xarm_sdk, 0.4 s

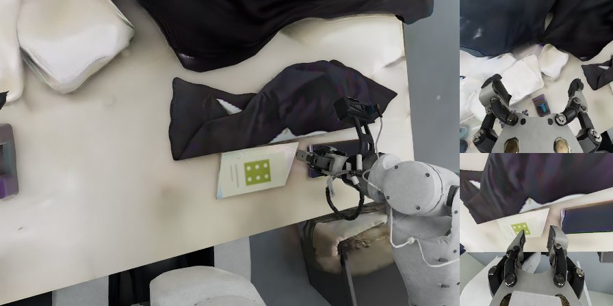R 258 -216 81, 15 19 -97, -14 -97 -21, 46. L 358 343 270, 79 -23 -57, -27 -96 0, 120. Camera 306 189 705, -6 -35 -93, 2 -94 35
right.set_servo_cartesian([257.7, -216.0, 81.1, -167.6, -6.6, -9.4])
right.set_gripper_position(324)
left.set_servo_cartesian([358.1, 343.3, 269.7, 179.8, -55.5, -15.7])
left.set_gripper_position(850)

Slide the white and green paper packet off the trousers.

right.set_servo_cartesian([236.1, -214.6, 62.6, -167.7, -1.2, -10.2])
right.set_gripper_position(315)
